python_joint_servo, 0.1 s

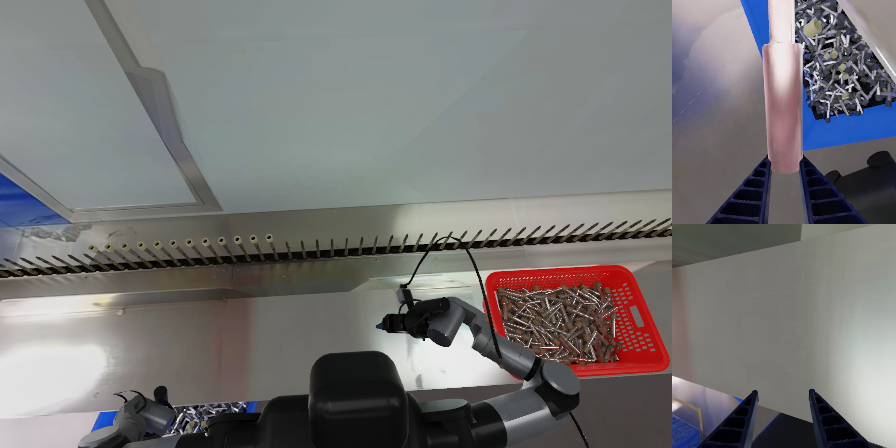R joints -23 -75 32 -128 -79 55 -41, 291 -160 223, 21 48 -85, 1 -87 -49, 41. L joints 8 83 -50 -86 56 40 14, 13 602 29, -21 32 -92, 74 -57 -37, 24. Camera 66 11 1425, 45 -3 -89, -6 -100 0
right.servo_j([-0.403, -1.316, 0.563, -2.235, -1.377, 0.956, -0.711])
right.gripper.move(0.041)
left.servo_j([0.146, 1.440, -0.877, -1.501, 0.971, 0.705, 0.251])
left.gripper.move(0.024)

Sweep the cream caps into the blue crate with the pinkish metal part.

right.gripper.move(0.042)
left.servo_j([0.203, 1.575, -0.854, -1.628, 1.004, 0.667, 0.193])
left.gripper.move(0.000)
